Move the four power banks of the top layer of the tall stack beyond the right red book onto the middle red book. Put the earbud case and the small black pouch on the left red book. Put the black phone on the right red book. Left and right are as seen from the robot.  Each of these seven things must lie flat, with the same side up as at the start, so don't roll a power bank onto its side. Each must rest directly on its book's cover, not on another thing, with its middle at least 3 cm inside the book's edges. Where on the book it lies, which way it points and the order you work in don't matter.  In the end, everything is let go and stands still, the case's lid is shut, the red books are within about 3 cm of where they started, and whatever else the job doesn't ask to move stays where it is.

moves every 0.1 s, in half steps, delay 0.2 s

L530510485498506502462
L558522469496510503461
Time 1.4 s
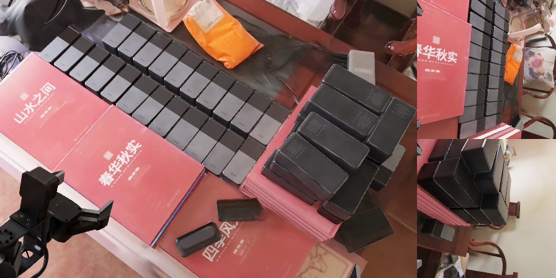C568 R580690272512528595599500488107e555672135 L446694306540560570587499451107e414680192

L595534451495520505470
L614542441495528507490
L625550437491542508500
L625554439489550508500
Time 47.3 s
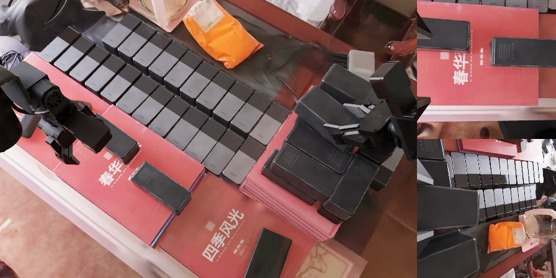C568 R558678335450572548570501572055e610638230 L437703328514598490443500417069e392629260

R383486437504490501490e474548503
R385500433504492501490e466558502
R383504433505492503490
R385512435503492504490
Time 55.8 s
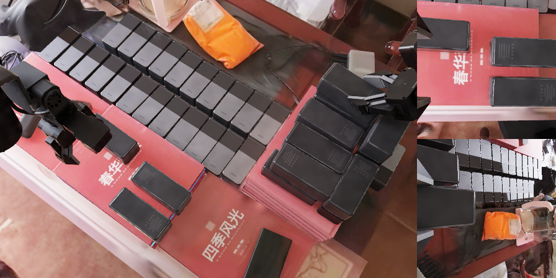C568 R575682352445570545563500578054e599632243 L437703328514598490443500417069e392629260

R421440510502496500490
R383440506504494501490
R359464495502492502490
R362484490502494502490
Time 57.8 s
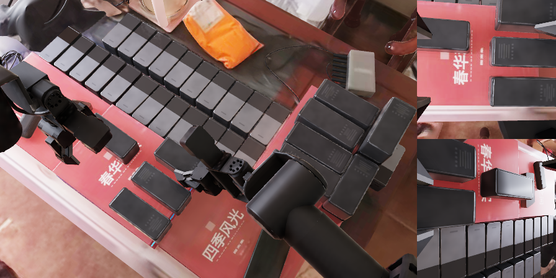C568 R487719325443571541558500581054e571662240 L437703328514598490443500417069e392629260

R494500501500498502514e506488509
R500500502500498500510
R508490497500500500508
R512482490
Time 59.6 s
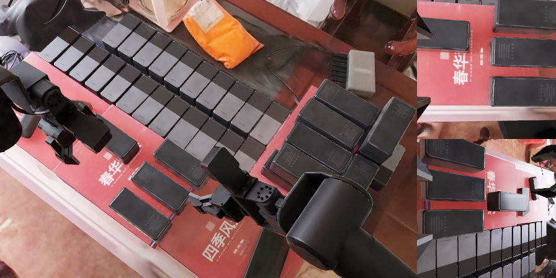C568 R497701308442571541558500582063e588661233 L437703328514598490443500417069e392629260

hold
hold
hold
hold
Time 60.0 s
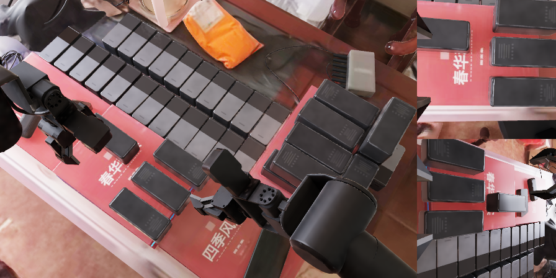C568 R497702308442571541558500582063e589661232 L437703328514598490443500417069e392629260

hold
hold
hold
hold
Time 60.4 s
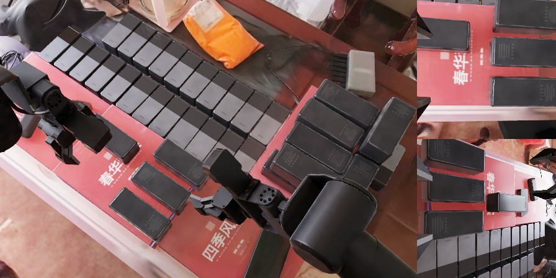C568 R497702308442571541558500582063e589661232 L437703328514598490443500417069e392629260

hold
hold
hold
hold
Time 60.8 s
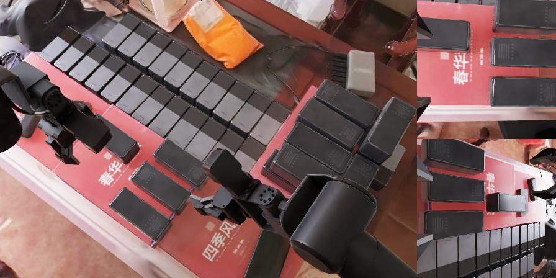C568 R497702308442571541558500582063e589661232 L437703328514598490443500417069e392629260

done
